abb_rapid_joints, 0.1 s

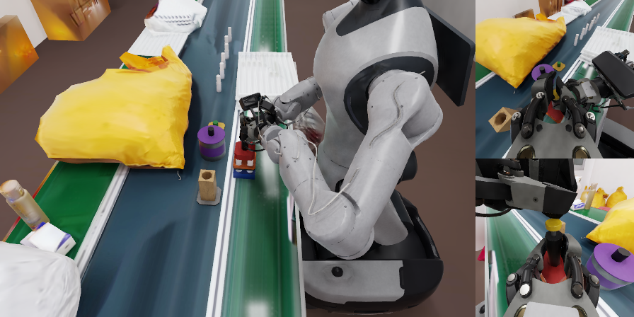R joints -107 -58 67 -113 -78 -14 -13, 328 -47 184, 69 72 0, 72 -69 -1, 28. L joints 32 -43 2 -124 39 21 -3, 331 -60 258, 49 -83 -26, -86 -50 -1, 0. Camera 357 755 919, 0 -69 -73, -100 1 0
T_ROB_R: MoveAbsJ [-107.4,-58.4,67.2,-113.0,-78.1,-14.0,-13.2], vmax, fine, tool0;
T_ROB_R: g_MoveTo 28.5;
T_ROB_L: MoveAbsJ [32.2,-43.1,1.9,-124.3,38.8,21.1,-3.2], vmax, fine, tool0;
T_ROB_L: g_MoveTo 0.0;

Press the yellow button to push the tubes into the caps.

T_ROB_R: MoveAbsJ [-107.4,-58.4,67.2,-113.1,-78.1,-14.0,-13.4], vmax, fine, tool0;
T_ROB_R: g_MoveTo 0.4;
T_ROB_L: MoveAbsJ [33.1,-44.0,2.6,-122.8,39.2,20.4,-1.8], vmax, fine, tool0;
